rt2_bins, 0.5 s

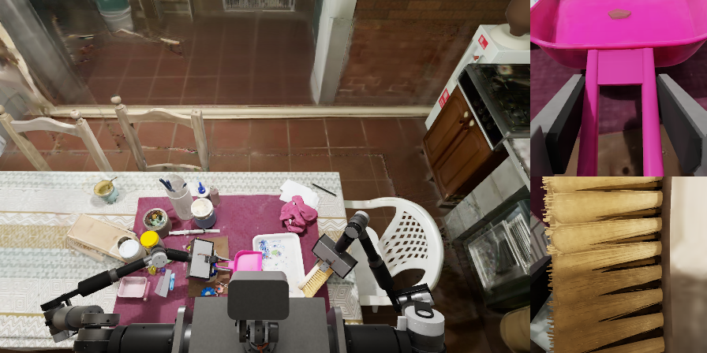R 301 -241 121, -14 20 -97, 70 71 4, 66. L 340 146 62, 1 -84 -55, -100 2 -6, 32. Camera -85 -9 1349, 56 0 -83, 0 -100 0

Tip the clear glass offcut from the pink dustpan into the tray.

0 119 108 121 123 133 123 86 134 111 130 130 129 129 187
